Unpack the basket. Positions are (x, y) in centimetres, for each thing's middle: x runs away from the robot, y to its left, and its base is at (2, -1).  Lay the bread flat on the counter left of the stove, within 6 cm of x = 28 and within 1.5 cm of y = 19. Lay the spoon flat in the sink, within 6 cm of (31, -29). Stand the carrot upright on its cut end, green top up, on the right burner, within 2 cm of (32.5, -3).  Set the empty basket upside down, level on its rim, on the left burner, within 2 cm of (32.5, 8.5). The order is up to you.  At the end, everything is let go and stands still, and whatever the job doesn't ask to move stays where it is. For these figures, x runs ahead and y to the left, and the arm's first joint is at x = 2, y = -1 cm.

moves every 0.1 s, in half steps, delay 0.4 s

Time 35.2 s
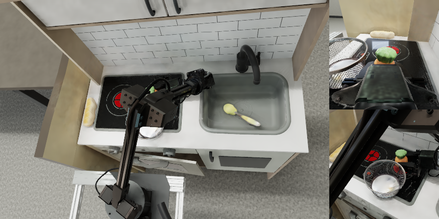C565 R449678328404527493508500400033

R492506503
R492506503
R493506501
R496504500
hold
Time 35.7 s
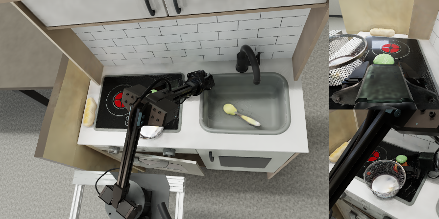C565 R449680328404527493508500400050

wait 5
R530480502497502501500
R562460501
R565430485499506497500
R559412467500510491500
R535406448500514482500
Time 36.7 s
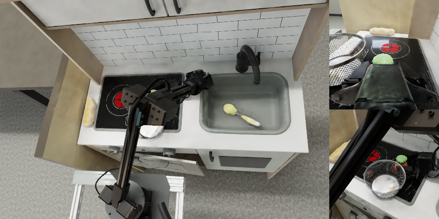C565 R449680328404528492509500400050

R514410440501516476500
R497426434497520470500
R490436435496522467500
R478456436497522465477
R470472438497522465477
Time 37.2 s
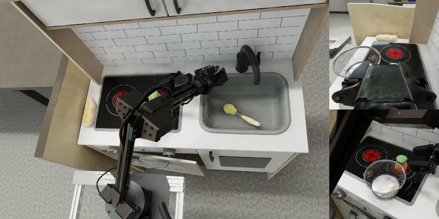C565 R458662320407536495505498400050

R461492447497520465487
R459506457499518466500
R460518467496520467500
R466524474497520465500
R469524480499518466500
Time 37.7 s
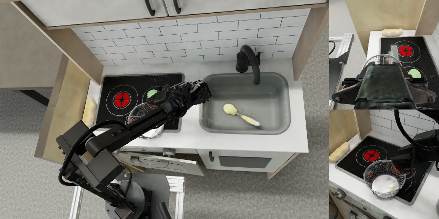C565 R452654306423563508486497401028

R473524482498518468500
R478522487497520465500
R478522487497518465500
R478518489499516466500
R480518490498516468500
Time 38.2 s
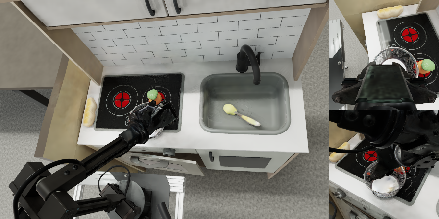C565 R445661301448584518467500406028

R484516492500516469500
R485514490500516469500
R488508492501508480500
R488506496500506482500
R494508495498514477500
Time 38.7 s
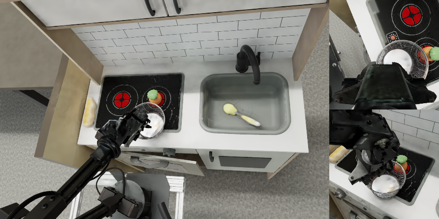C565 R441667298480596519452508412028

R489506495500508482500
R489508495498506486500
R495512493496508485500
R493514492496508485500
R494508495497506492500
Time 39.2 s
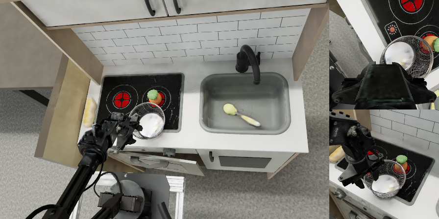C565 R440670297502598518446516417028

R497506496
R502502496
hold
hold
hold
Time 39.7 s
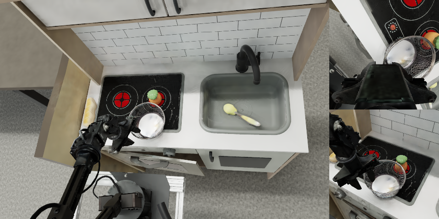C565 R439671297513598517444521420028

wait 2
R505524503503502499500
R511544510506504501500
R511544505
R510530503
R505516503
R504510502
R504504500500502500472
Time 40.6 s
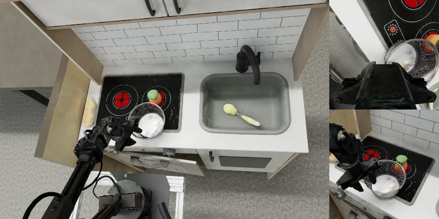C565 R439676298513597520444523420028

R504502500500502500472
R502502501500502500485
hold
hold
hold
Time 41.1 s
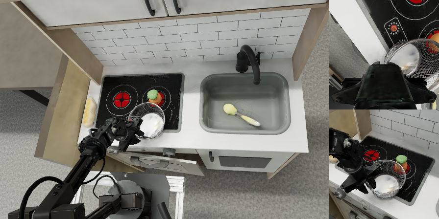C565 R440679298513597519444523421004

R494484508500498500497
R487466518502496501497
R482450527
R483438534506500501497
R485456526507500504497
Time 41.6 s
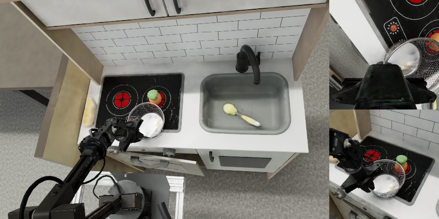C565 R440679298513597518443523421004

R489480513505500503497
R494492504
R494492504
R494492504
R494492504
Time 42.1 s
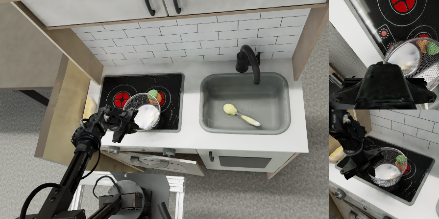C565 R439671302514597518443523421004

R496494503
R498496504
hold
hold
hold
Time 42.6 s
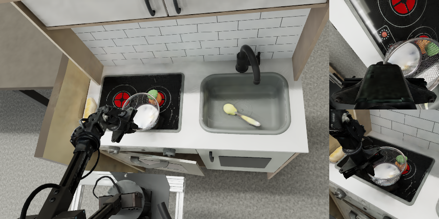C565 R438671303514597518444523421004

hold
R496472504500504513497
R491444509499510529497
R495444515503514535497
R500460513501518534497
R500476509497518534497
R497480510494518535497
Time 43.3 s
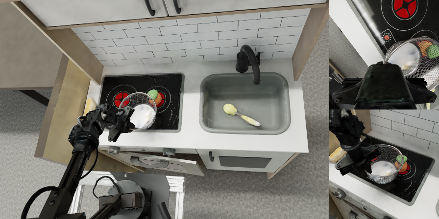C565 R435665303503599517441515421004

R498480513496518536497
R497478514497518537497
R498482517496518536497
R496484518496518536497
R495488520496518536497
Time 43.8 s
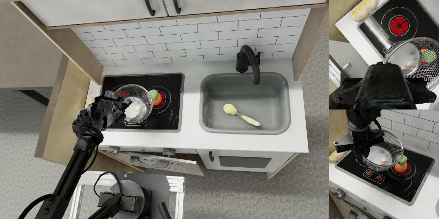C565 R432656306474595518429494430004

R495490520497516534497
R493494523497516537497
R493496523497518537497
R494502521495518538497
R492506521493516537497
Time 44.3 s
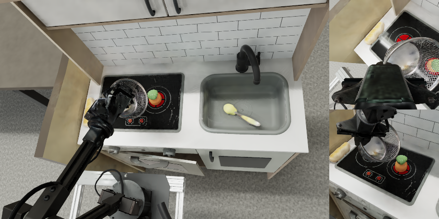C565 R428650311447582521426468441004

R492510521493516537497
R492510521495516538497
R493512519495518538497
R494514517492518538497
R495514515492516538497
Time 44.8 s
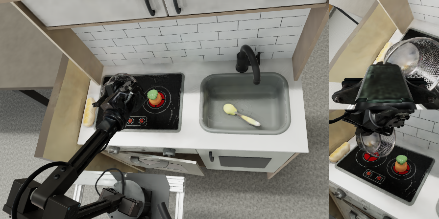C565 R425647318427562529433444451004

R495516515493516537497
R490516515495514538497
R487516513495512538497
R488518512493514537497
R490518511492516538497
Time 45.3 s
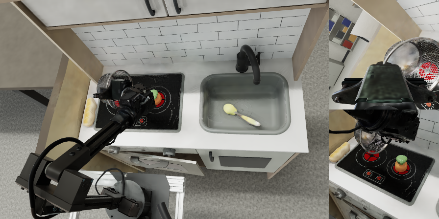C565 R422647323416539538447425459004

R493520510492514538497
R490520511493514537497
R492522512493516537497
R492522507493514537497
R492524507493512537497
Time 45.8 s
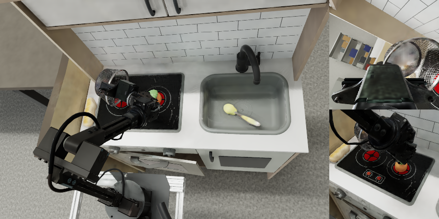C565 R421648328414508551472410467004

R492522507493514537497
R493524505490514538497
R495526502491514536497
R496528500491512536497
R496528500490512538497
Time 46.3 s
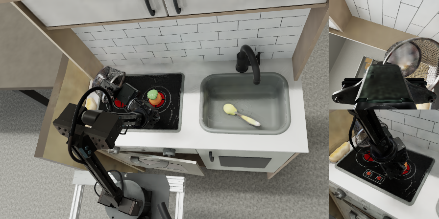C565 R421651332424482562499405470004

R496532498494506521497
R493536496496498503497
R499530497497500496497
R502522501495502497497
R505516498493502496497
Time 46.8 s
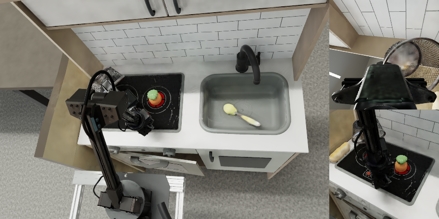C565 R420655333439463570524407472004

R511514496494502495497
R512512495492502494514
R508506493493502492505
R512512490489502490505
R512516484486502488500
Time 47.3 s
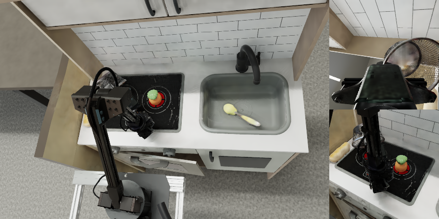C565 R420659333438466571522406473004

R515518483479502488509
R516516481478500487508
R519516480475502483513
R520516478474502480509
R520518478472502480513
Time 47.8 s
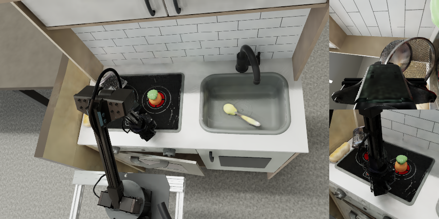C565 R422662332436477573514403482014

R519522480470502479509
R517524479469502476506
R518528478469502476500
R519530476471502477500
R518530478471502477500
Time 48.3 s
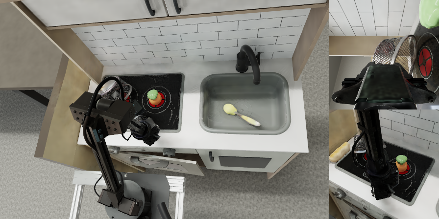C565 R425665328434501575499400501032

R511518483482502487500
R510514485486502488500
R512518481479502488500
R513516482482502487500
R512512484484502488500
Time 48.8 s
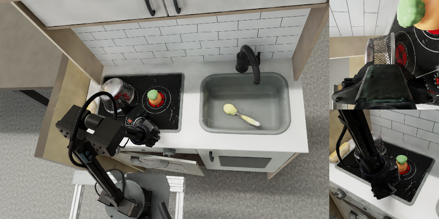C565 R428671325437531571480405524036

R512512481481502488500
R513510482482502487500
R513512482483502485500
R509510487489500490500
R504506491495500497500
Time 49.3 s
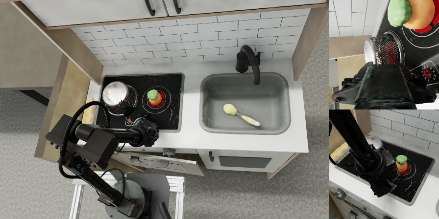C565 R429674322441547566470412536036

R502508492
R504506493
R504506493
R504506493
R503506495
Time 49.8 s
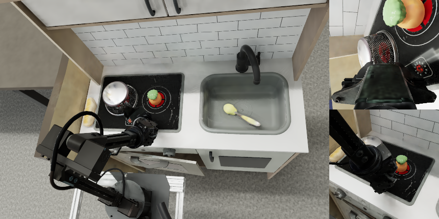C565 R431675321444554563465416541036

R501506494
R500502496
hold
hold
hold
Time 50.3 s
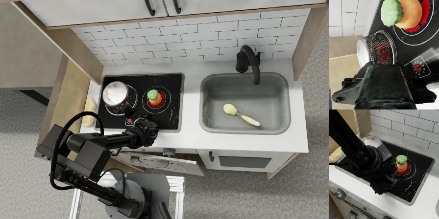C565 R431675320444555562465416542036

R507486490
R515470478
R523448480
R526436484507500499500
R521424486507500499520
R518418486505502498520
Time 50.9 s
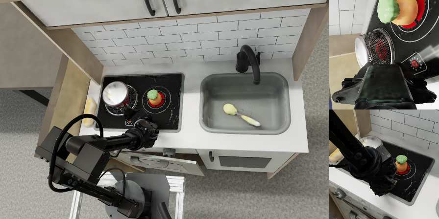C565 R432673318444557561465418545036

R511444496507500495511
R505476503506498496500
R501492503
R501494503
R501496503
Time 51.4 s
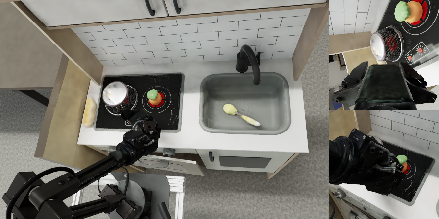C565 R436659313444556561466417544055

R501496503
R501496503
hold
hold
hold
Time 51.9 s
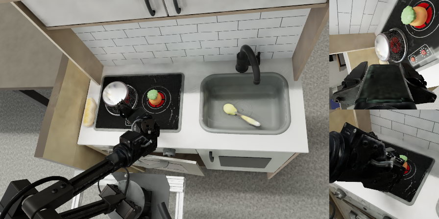C565 R436657313444555562465416542055

hold
hold
hold
hold
hold
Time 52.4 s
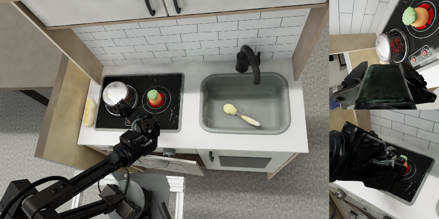C565 R437657313444555562465416542055

hold
hold
hold
hold
hold
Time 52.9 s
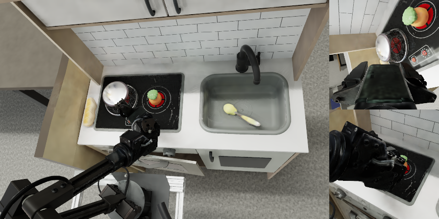C565 R437657313444555562465416542055

done
